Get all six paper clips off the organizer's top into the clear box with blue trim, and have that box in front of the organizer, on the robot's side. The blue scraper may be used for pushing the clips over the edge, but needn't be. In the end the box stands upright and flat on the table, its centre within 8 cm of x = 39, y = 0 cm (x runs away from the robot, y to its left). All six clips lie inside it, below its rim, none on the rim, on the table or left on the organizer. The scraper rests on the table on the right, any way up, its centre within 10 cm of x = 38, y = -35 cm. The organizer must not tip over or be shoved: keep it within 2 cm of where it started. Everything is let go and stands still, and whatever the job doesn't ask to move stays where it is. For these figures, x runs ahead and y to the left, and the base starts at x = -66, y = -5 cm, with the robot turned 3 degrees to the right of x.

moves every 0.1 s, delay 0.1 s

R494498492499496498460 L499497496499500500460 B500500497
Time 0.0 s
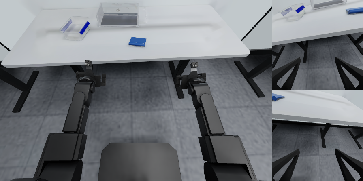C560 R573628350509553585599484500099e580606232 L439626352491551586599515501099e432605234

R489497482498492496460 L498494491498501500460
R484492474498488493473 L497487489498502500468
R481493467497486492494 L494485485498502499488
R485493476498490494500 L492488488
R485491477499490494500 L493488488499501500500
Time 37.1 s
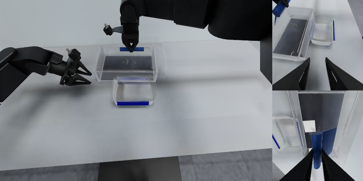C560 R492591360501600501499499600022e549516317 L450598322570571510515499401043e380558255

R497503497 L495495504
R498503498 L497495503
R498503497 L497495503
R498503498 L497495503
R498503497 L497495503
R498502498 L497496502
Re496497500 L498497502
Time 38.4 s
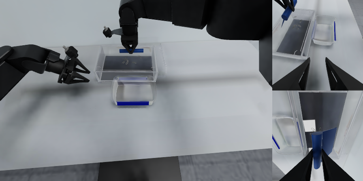C560 R492592359502600501498499600022e547516317 L448596324570570511516500401043e379557255

hold
hold
hold
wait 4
R500506499
R500512498
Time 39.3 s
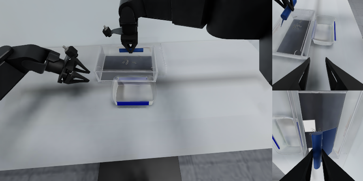C560 R492592360501600501498499600022e547516317 L448596324570570512516500401043e379557255

R500514489
R501512482
R500512464498497499490
R504510458498498499490
R505508464498497499490
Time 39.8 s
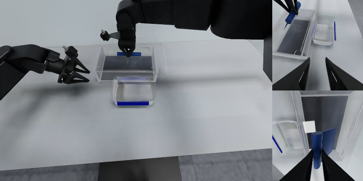C560 R490594354500600502502498600022e550516317 L448596324570570512516500401043e379557255

R503507462498495499490
R501508458498496499490
R502507461498496499490
R502508460498496500490
R503509456498497500490
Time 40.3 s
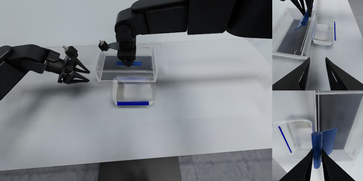C560 R490595340501600503502497600023e557515317 L448596324570570512516500401043e379557255

R504509461497496499490e507498500
R504510459497496499490e504498500
R505510456498497498490
R504509457496495499490
R505509457496496499490
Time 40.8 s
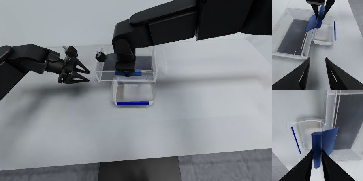C560 R490596326500600504501496600023e560513317 L448596324570570512516500401043e379557255

R506509456497498499490
R505509458497496499490
R514499465497497500490
R523488473499499500490e519486498
R526485476e521482497
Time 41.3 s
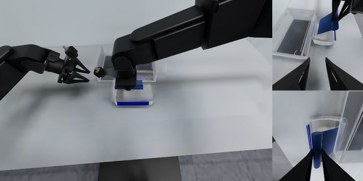C560 R493597310502600501500499600023e562514317 L448596324570570512516500401043e379557255

R530488486503500500490
R535496490503502500490
R540501492503502499490
R538500496504502499490
R537500496504501500490
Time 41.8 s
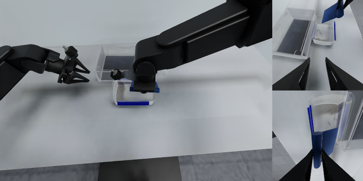C560 R508595307503600506505493600023e575509315 L448596324570570512516500401043e379557255

R536501497503502500490e538504490
R539502498503503499490e541508488
R537504498503503501490
R534506494502503501490
R536507494502503499490
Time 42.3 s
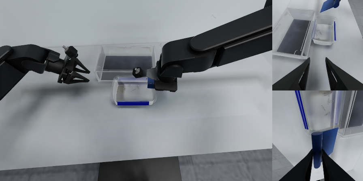C560 R526595310504599516510484598023e592509309 L448596324570570512516500401043e379557255

R536507495502503499490e539514481
R535506496503503500490e541516478
R534508495502504502490
R533505496503502501490
R533506497503503500490e535513474
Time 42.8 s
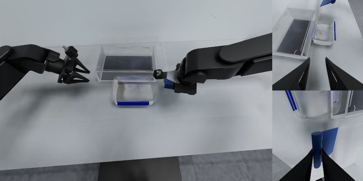C560 R543598312506597523515477596023e608513301 L448596324570570512516500401043e379557255

R535509496503503499490e536517471
R533512495503504501490
R531509498504504501490
R533510498504503500490
R536516495503502498490e528517468
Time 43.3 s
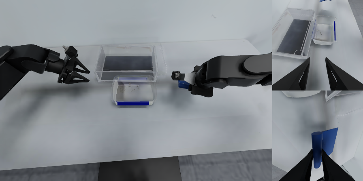C560 R559601314507595532520467593023e622517289 L448596324570570512516500401043e379557255

R536518494502503498490e526519467
R533520498504505500490
R532518503507502499490
R531520499504502498490
R532527492501503497490
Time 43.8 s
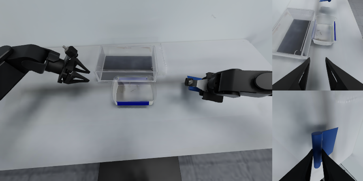C560 R573609315509591540520459589023e632522277 L448596324570570512516500401043e379557255

R526525495502502497490e510517482
R523523495502502497490e509517483
R519517497502503500490
R514508500502501499490
R509507502
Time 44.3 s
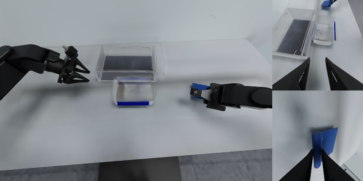C560 R583620313512590543519456588023e635528272 L448596324570570512516500401043e379557255

R505510499
R504512497
R503510497
R501509498e500509497
R500510497e500510497
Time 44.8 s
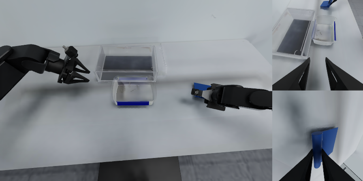C560 R585622314513589544520454586023e635529272 L448596324570570512516500401043e379557255

R500509499
R500504502
R499503500
R500502498
R500502498
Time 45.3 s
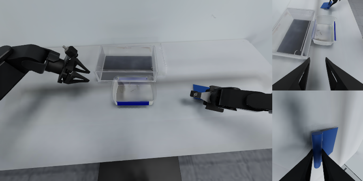C560 R586625314513589544520454587023e634532272 L448596324570570512516500401043e379557255

R500502498
R500502498
R500502498
R500501498
R500501498
R500501498
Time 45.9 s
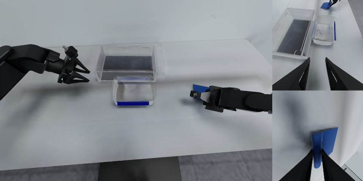C560 R585626314513589544520454586023e635532271 L448596324570570512516500401043e379557255

R500501499500500500518
R500500498500500500518
R500488496500500500516
R498473497
R495457493
R495445494502501502500
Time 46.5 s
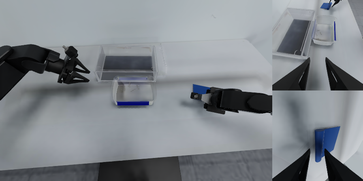C560 R586623310514590542519456588039e636531270 L448596324570570512516500401043e379557255

R493460498503500503500
R492480502503499503500
R496492502
R496493503
R496493503
R496493503
R497493503
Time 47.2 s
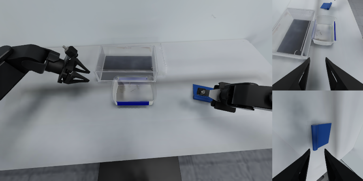C560 R585612309514589543520455587039e639525265 L448596324570570512516500401043e379557255

R498495502
R499497501
hold
hold
hold
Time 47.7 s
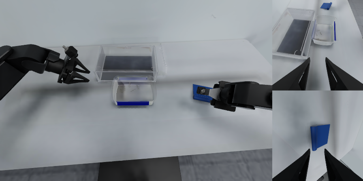C560 R584611309513589544520455587039e639524265 L448596324570570512516500401043e379557255

hold
hold
hold
hold
hold
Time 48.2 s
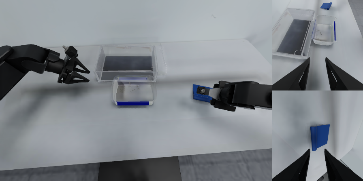C560 R584611309513589544520455587039e639524265 L448596324570570512516500401043e379557255

hold
hold
hold
hold
hold
